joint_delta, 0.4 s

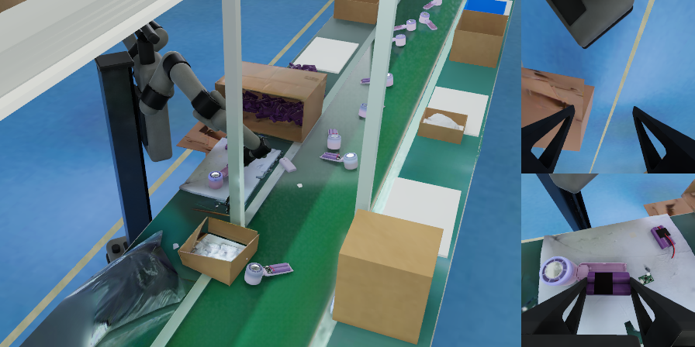R joints -56 75 -87 -87 17 -49 -63, 283 -247 70, -37 61 -70, 86 52 0, 66. L joints -40 114 -96 -116 -53 -12 -16, 111 421 7, 0 1 -100, -82 57 0, 89. Torso joints 566. Base. Camera -435 -2118 1449, 33 74 -58, 91 -40 0

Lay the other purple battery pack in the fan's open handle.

R494502486472478518525489 B500500500
